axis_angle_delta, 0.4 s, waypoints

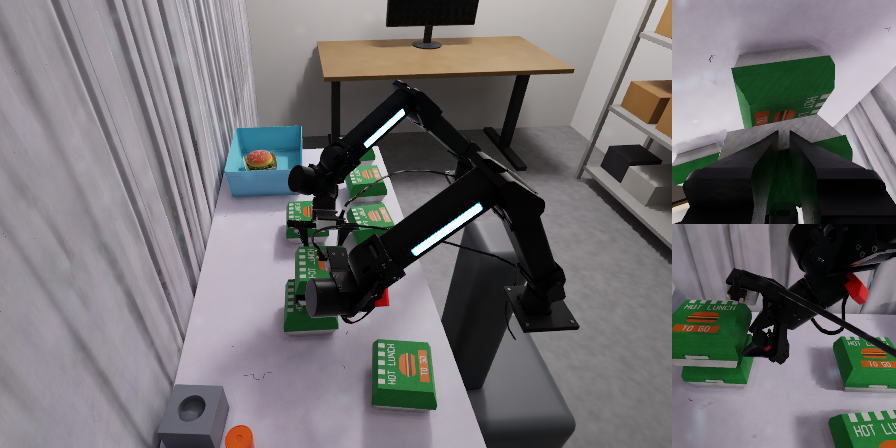R 458 95 123, 8 73 -68, -99 1 -11, 61. L 458 241 125, 33 -58 -75, 94 13 31, 10. Camera 473 818 794, -5 -78 -62, -100 7 0

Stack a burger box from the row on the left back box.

right position: 1.7 2.9 1.0; rotation: 0.89 0.02 0.45 5.6; gripper: 6.0
left position: 2.3 -2.7 0.4; rotation: -0.84 0.12 -0.53 9.1
